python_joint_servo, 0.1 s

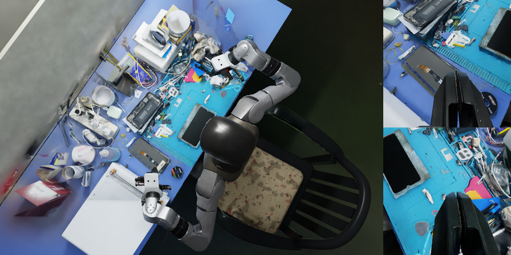R joints 38 -61 -55 -33 39 34 71, 165 -232 157, 43 58 -69, 81 -59 1, 0. L joints 26 66 45 -35 -42 37 -68, 190 185 156, 37 -68 -63, -88 -47 -1, 0. Camera 96 91 1228, 4 -10 -99, -89 -46 1
right.servo_j([0.666, -1.057, -0.960, -0.578, 0.685, 0.600, 1.235])
right.gripper.move(0.000)
left.servo_j([0.451, 1.159, 0.793, -0.615, -0.731, 0.642, -1.179])
left.gripper.move(0.000)

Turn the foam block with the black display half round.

right.servo_j([0.632, -1.077, -0.763, -0.562, 0.568, 0.409, 1.256])
left.servo_j([0.313, 1.232, 0.468, -0.570, -0.641, 0.458, -1.170])
